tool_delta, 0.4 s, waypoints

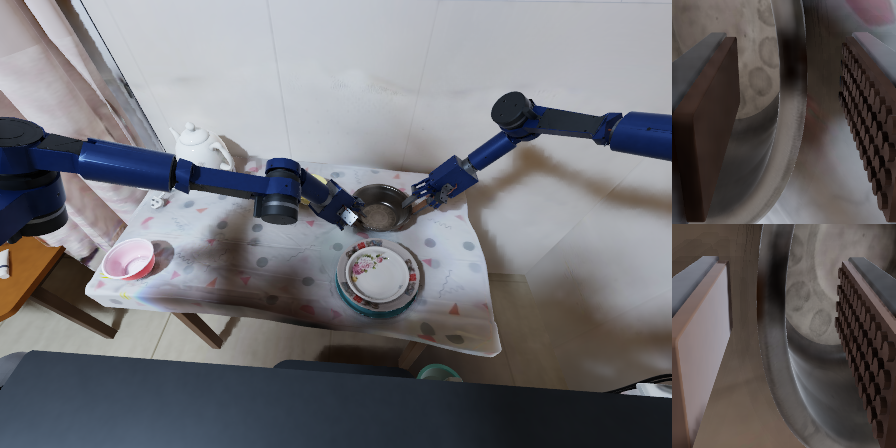R 212 613 554, -58 81 4, -81 -58 6, 30. L 56 614 510, 46 82 34, -66 57 -48, 29. Base. Head 4 51. Camera 671, 0 78 63, 100 0 0

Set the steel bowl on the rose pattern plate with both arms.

R500500513500500500499 L500500514500500500499 B500500500 E499499
